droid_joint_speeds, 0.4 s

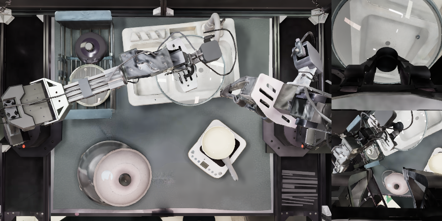R joints -8 -19 -12 -10 90 105, 82 -150 428, 22 49 -84, -37 -76 -54, 54. L joints 20 32 -30 -1 66 -4, 193 -84 176, 9 -33 -94, 94 34 -3, 32. Camera 48 -4 959, 2 -1 -100, 0 -100 1

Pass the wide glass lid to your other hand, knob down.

[0.00, 0.00, 0.00, 0.00, 0.00, 0.00, 0.00, 0.28, -0.08, 0.04, -0.96, 0.28, 1.09, 1.00]
